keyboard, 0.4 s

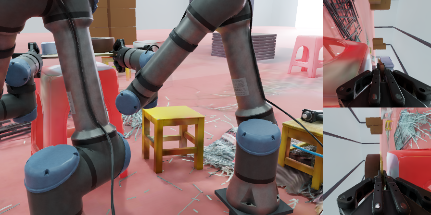R -197 159 1259, -55 0 84, 0 100 -1, 9. L -466 162 1178, -16 -1 99, 0 -100 -1, 9. Camera 730, 0 29 96, 100 0 0

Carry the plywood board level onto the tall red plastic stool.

R> a15 f17 w1 x9 L> a15 f17 w3 e1 x9
